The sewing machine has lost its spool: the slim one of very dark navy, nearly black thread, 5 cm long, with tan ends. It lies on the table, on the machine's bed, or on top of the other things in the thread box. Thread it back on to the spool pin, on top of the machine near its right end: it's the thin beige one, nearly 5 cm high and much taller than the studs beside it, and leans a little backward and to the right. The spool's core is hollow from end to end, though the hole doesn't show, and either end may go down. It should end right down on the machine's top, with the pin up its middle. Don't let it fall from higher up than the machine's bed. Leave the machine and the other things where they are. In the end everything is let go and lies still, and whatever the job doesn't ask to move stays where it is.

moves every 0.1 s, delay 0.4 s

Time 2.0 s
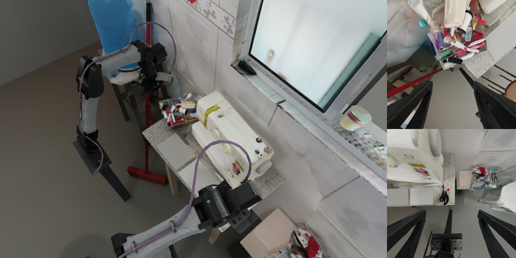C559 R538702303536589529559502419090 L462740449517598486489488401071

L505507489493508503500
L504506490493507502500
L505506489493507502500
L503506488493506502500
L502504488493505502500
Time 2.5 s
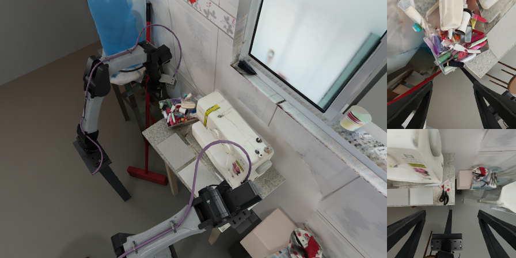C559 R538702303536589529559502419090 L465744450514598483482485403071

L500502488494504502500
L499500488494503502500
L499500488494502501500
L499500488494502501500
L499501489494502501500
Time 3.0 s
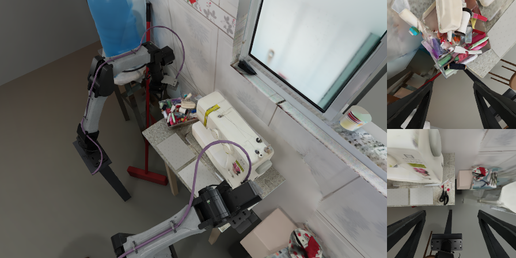C559 R538702303536589529559502419090 L466745450512597481477484404071

L500501490495502501500
L500501493496501501500
L500500495
hold
hold
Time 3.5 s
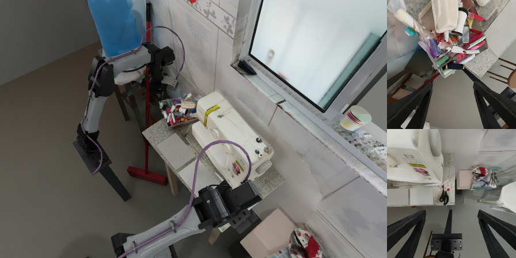C559 R538702303536589529559502419090 L466745448511597478476481405071

hold
hold
hold
L500500501499486503490
L500500501497473506490
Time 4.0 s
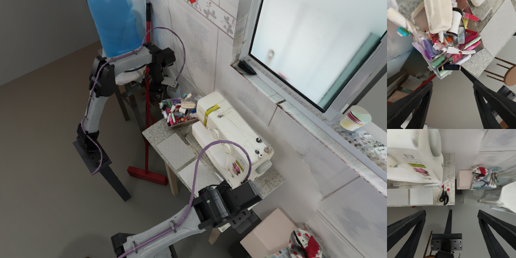C559 R538702303536589529559502419090 L466745447510596475475478406071

L500500501495456511487
L500500501494444514492
L500500501493436516488
L500500501492432517492
L500500501492430517489
L500500501492429517492
L500503498500444513494
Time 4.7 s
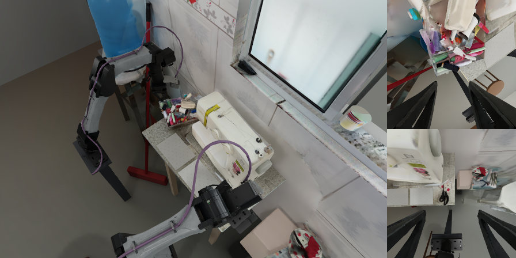C559 R538702303536589529559502419090 L466745447510596475531473409049

L500505494508459509500
L500506492516471506500
L502499496522477503500
L504493505526480501500
L504493511525482500500
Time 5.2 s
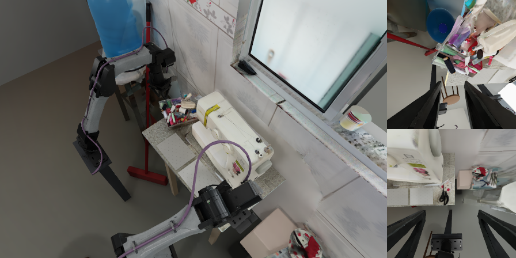C559 R538702303536589529559502419090 L466748444508597475583480447039

L501496512523484500500
L499498511521485501494
L499497510521486501494
L500495509522487500500
L499493510518489499500
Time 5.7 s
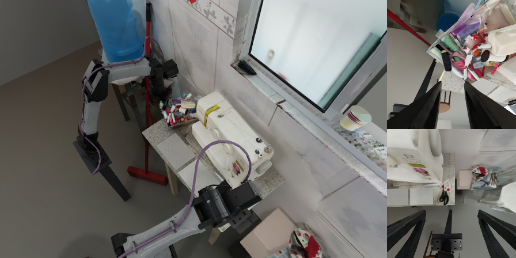C559 R538702303536589529559502419090 L467750438506600495592493460039

L498490512514491498500
L498489515511493498500
L497490514509495498500
L496490512508496498500
L496490512508496498500
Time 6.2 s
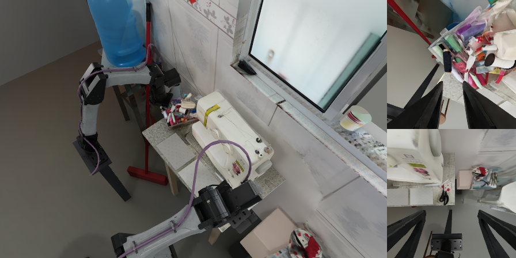C559 R538702303536589529559502419090 L467752436503600509595501468034

L497491510507497498500
L497494507505498499500
L498499504
L499502502
L499502500
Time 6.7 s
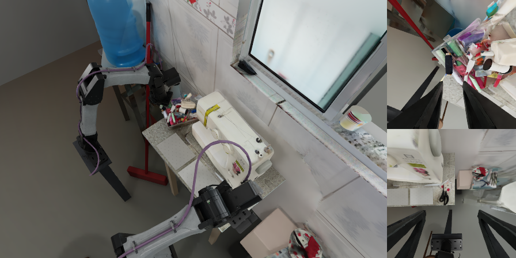C559 R538702303536589529559502419090 L467750438504599515596501472034

L500502499
L500502499
hold
hold
hold
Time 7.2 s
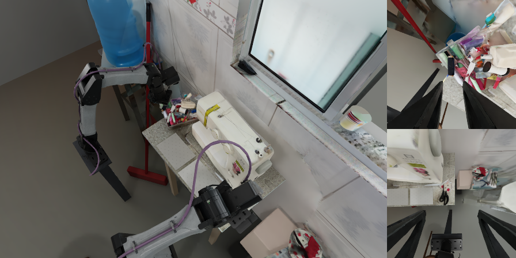C559 R538702303536589529559502419090 L466749439504598518596501472033

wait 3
L499512500500500500495
L498520500501499500495
L498523500501499500494
L501519503502499499495
L504515505502499498500
L504512505502499498500
L503512504
L502513504
L501513504
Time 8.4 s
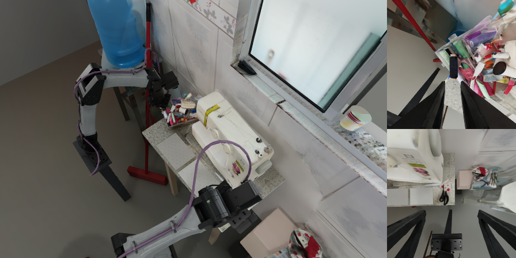C559 R538702303536589529559502419090 L465756438504598518596502473026

L500515504
L499516503
L499517503
L498514503
L499511503
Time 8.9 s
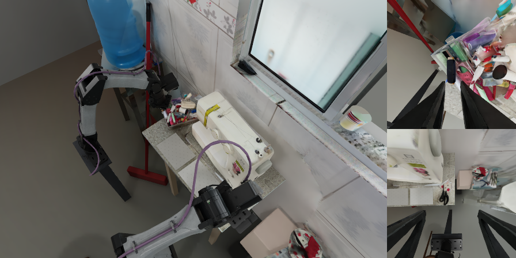C559 R538702303536589529559502419090 L466758439506598519596499473026

L498509503500499502495
L498508503500499502495
L498508503500499502492
L498508503500499502492
L498507502500499502492
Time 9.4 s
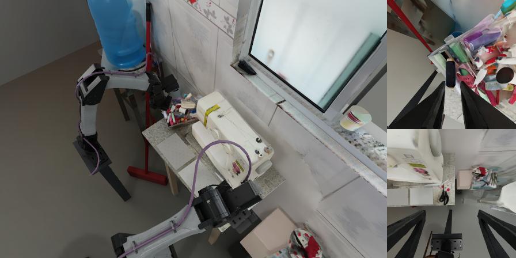C559 R538702303536589529559502419090 L466760439506598519596499473024

L498505502500499501492
L498504501500499501495
L498504501500499501495
L498504500499499501506
L499503499
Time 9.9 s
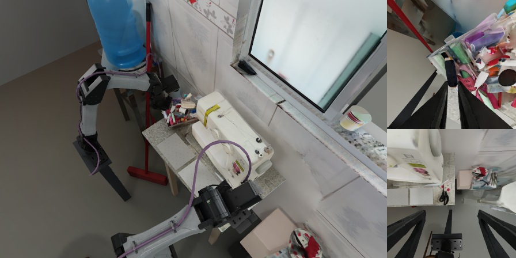C559 R538702303536589529559502419090 L466761440505598520596500473016

L499503499
L499502498
L499502498
L500502498
L500501498
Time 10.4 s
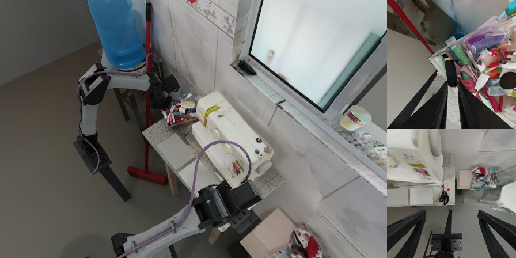C559 R538702303536589529559502419090 L466762440505598521597501474016

L501501498
L501501498
L501500498
L501500498
hold
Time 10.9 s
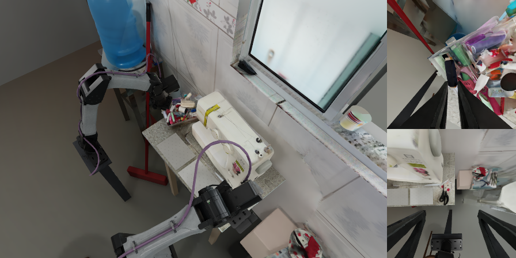C559 R538702303536589529559502419090 L466762441505598521597501474016

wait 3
L500497498
L500495498
L500490498
L500486497
L500488498
L499490499
L500490500
L500490500
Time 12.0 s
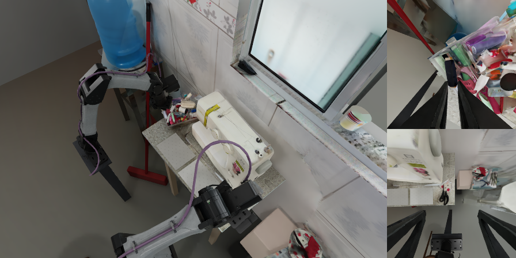C559 R538702303536589529559502419090 L466761440504598519597501474016

L500490500
L500490500
L500490500
L500491501
L501492502
L501492502
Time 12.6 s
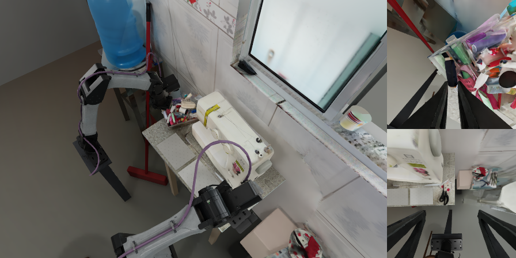C559 R538702303536589529559502419090 L466761440503598518597501474016

L501493502
L501493503
L502494503502500498500
L503495503502500498500
L503497503
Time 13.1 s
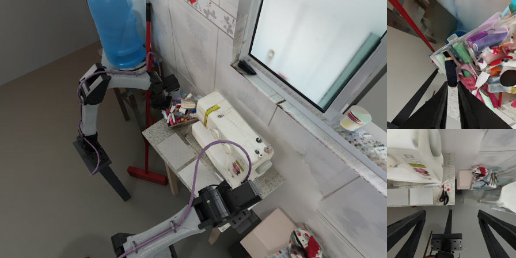C559 R538702303536589529559502419090 L465760439503598518597502474016

L502499503
L502500503
L502500503
L502500502
hold
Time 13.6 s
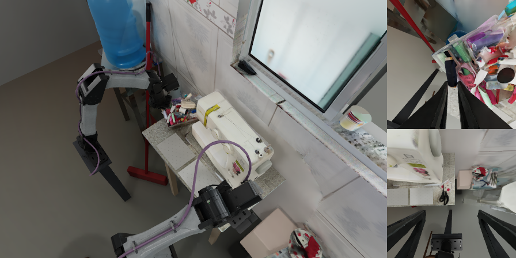C559 R538702303536589529559502419090 L465759440503598519597502474016

R495497507502499501500 L501487499
R490493514503498501500 L501474498
R487491518504498501494 L502462493501503498500
R485488520505498501494 L501456486501505496500
R488488515505499501500 L498464481500506497500
R487488515505499502500 L503471473501510495500
R484487518505499502500 L509477468501514492500
R486489515505499502500 L507488473500512494500
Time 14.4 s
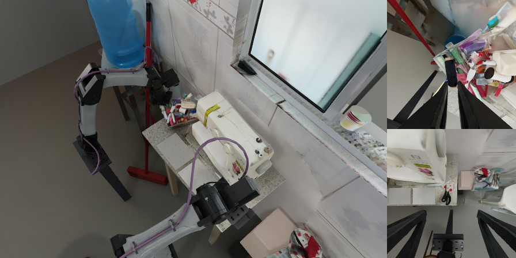C559 R535701308535588532562504421085 L468747440510597522596496473016

R486489516505499503492 L510490471500514491500
R485489517505499503492 L514490469500516489500
R482486522506498503493 L518486463501519486500
R481486523506498503500 L523480461502521483500
R482487521506499504495 L525478462503521481500
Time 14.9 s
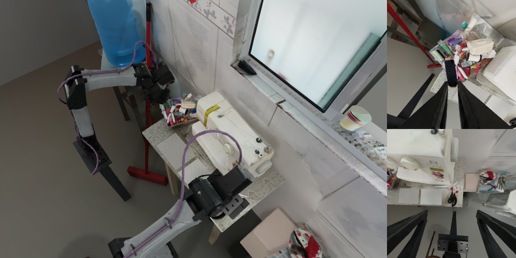C559 R532698313534587536563508423081 L469736432522594525592488463016

R482487521506499504500 L525479463503521481500
R482487521506499504494 L526480462503521482500
R481487522506498503500 L527479462503522482500
R482487522506498503494 L527478462503522481500
R482486521507499503500 L527478462504522481500
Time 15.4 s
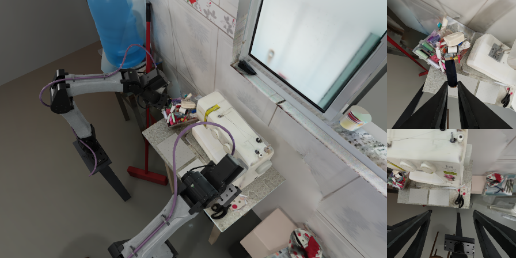C559 R525693322530585543566514427070 L475726417547586521576472442016

R484485521507499503494 L527476461504522480500
R484485522507499503500 L528474460504522480500
R484484523507499502495 L528473460504522479500
R484485524507499502500 L527473460505522479500
R485484524507499502494 L526472459505523479500
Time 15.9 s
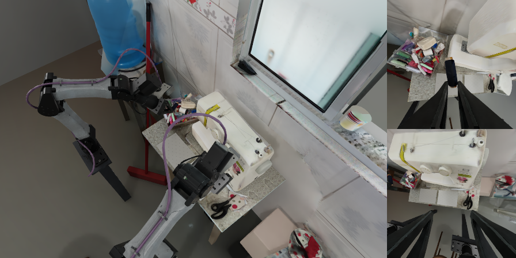C559 R520690330526583549569519430062 L481718405566574513556462426016

R487483524508499502500 L526471459505523478500
R487483524508499502494 L526469458505523477500
R486483524508499501500 L525468457505523477500
R485482525508499501495 L525467456506523477500
R485482525508499501500 L524466456506524477500
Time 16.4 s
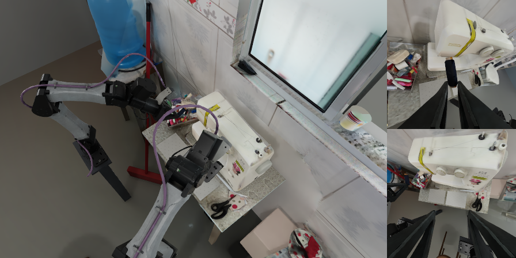C559 R513686339521581555571526435053 L490707391583555498526457414016

R488483523507499501494 L523470458506523478500
R490484520507500501500 L522476462505521481500
R492486517506500500500 L520481466505518483500
R495488512505501500500 L515486474504514487500
R496489510505501499500 L512485477503513488500
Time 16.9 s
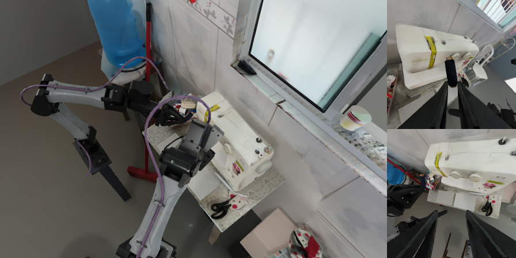C559 R507682347516578561573532440046 L496696379591536482498458409016

R498489510505501499500 L511485478503512489500
R497489510504501499500 L511486478503512489500
R497489510504501499500 L511487478502511490500
R497490509504500499500 L510486480502510490500
R497491508504500499500 L510485482502510490500
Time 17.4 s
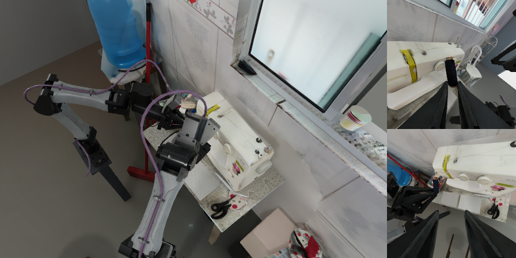C559 R504680352515576564573535442044 L500692372592526471482462409016

R498491508504500499500 L510485482502510490500
R497490509504500499500 L510486482502510491500
R498491508504501499500 L508489484502509492500
R499491506504501499500 L507492486502508493500
R500492505503501499500 L505493487502507494500
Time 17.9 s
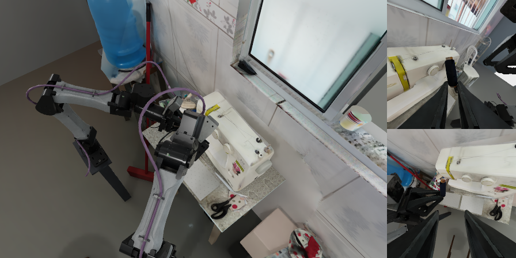C559 R503679353514575565573536442044 L501690368592521466475464410016

R500492504503501499500 L505495488501506495500
R500492504503501499500 L505495489501506495500
R500493504503501499500 L506495489501506495500
R500494503 L505496491501505496500
R500496503 L503495494501503497500
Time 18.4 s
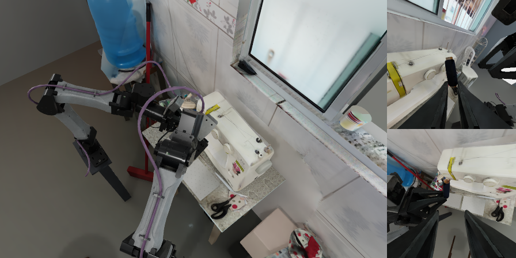C559 R503679354514574565573537443044 L502689367591519464472465410016

R500497501 L500495496501502498500
R500498501 L500496499
hold
L500502501
L500502501
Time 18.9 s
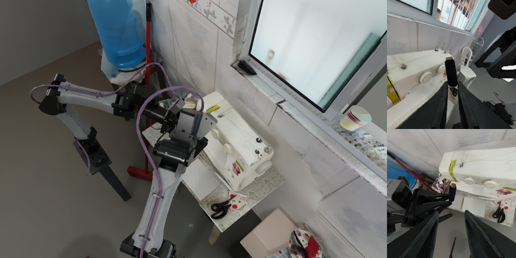C559 R503677355515573567573537443044 L503688364590516459466467412016

L500502501
L500502501
L500502501
L500502501
L500502501
L500502501
L500502501
R504505507500501503500 L500502501
R507509514501503506500 L500502501
R507508513502502505500 L500502501
R507508514502502506500 L500502501
R507508513502502506500
R506509512501502505500
R505510511501501504495
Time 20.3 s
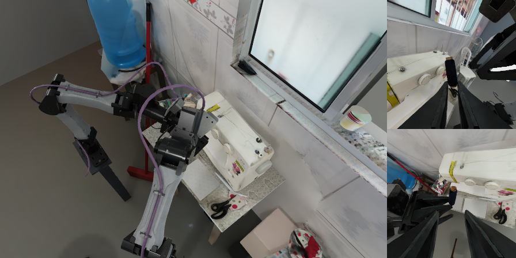C559 R504679359515572567571539442044 L503687364590516459465468412016

R505509509500501503495
R505509508500500503500
R504508506
R504507506
R504508506
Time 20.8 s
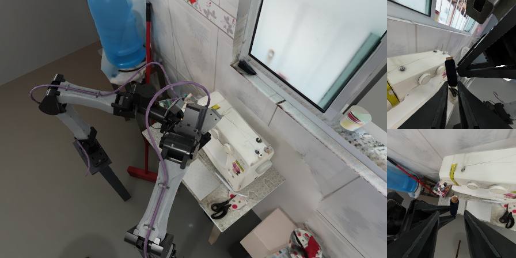C559 R506680363514572568569542442040 L503687364590516459465468412016

R504509507
R504509506
R503508504
R503507501
R502506500
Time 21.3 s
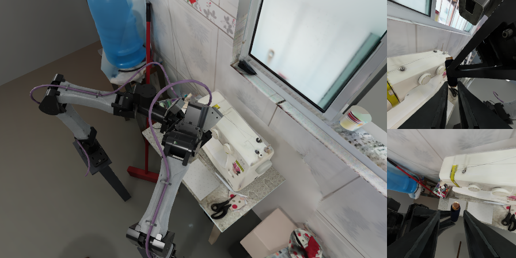C559 R507682365514571569569543442040 L503687364590516459465468412016

R502507500
R502507500
R502507499499500502495
R501506499499500502495
R500503500499500501492
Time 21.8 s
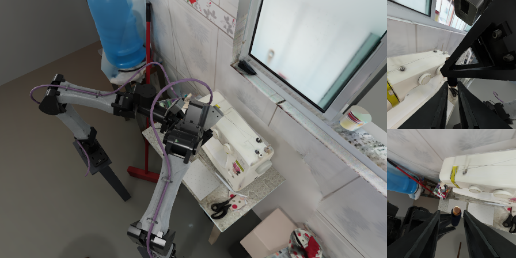C559 R507682366514571569569543442040 L503687364590516459465468412016

R499500500500500501492
R500499500500500500492
R500499500500500500492
R500499500500500500492
R500499500500500500492
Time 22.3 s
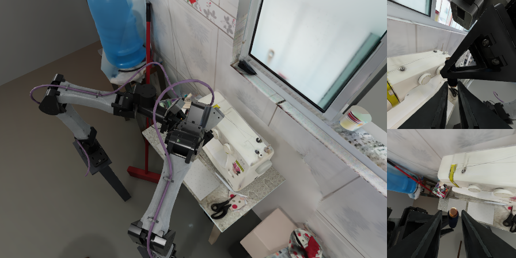C559 R508684366513572568568544441029 L503687364590516459465468412016

R500499500500500500492
R499498500501500500492
R499498500501500500493
R499498500501500500495
R500498500501500500495
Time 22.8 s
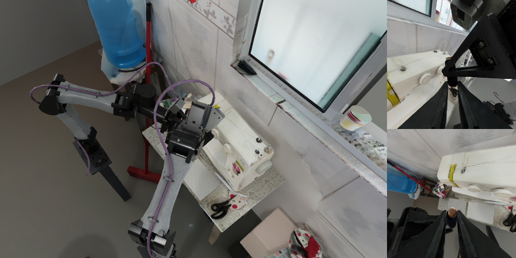C559 R508684366513572568568544441017 L503687364590516459466468412016

R500498500501500500506
hold
hold
hold
hold
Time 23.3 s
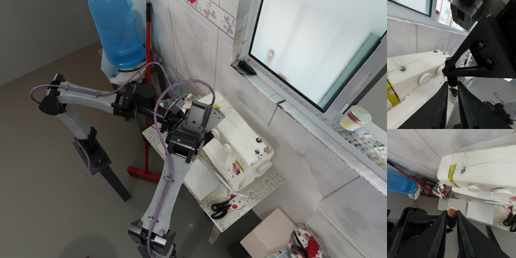C559 R508684366513572568568544441016 L503687364590516459466468412016

hold
L500500500499500500522
L500500499499500500522
L500500499500500500514
R500500498
R500501497
R500501497
R500501498 L487497507
R500501498 L473494513
